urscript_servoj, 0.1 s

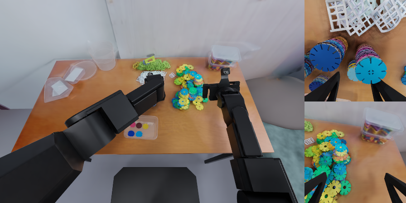R joints -5 9 0 -87 1 0 34, 605 -277 130, 85 -10 -52, -2 -99 17, 99. L joints 37 2 -58 54 45 54 -67, 574 18 38, 7 1 -100, 16 -99 0, 51. Torso joints 16. Base. Camera 219 25 641, 50 0 -87, 0 -100 0
servoj([-0.0885, 0.1595, 0.0014, -1.5117, 0.0128, -0.0022, 0.5891]) # right
rq_move(1) # right
servoj([0.6424, 0.0285, -1.0041, 0.9468, 0.7912, 0.9353, -1.1717]) # left
rq_move(124) # left
set_torso([0.016])
set_base([0.000, 0.000, 0.0000])

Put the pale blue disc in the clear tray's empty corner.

servoj([0.6388, 0.0285, -1.0040, 0.9468, 0.7912, 0.9353, -1.1716]) # left
rq_move(121) # left
set_base([0.000, 0.000, 0.0003])
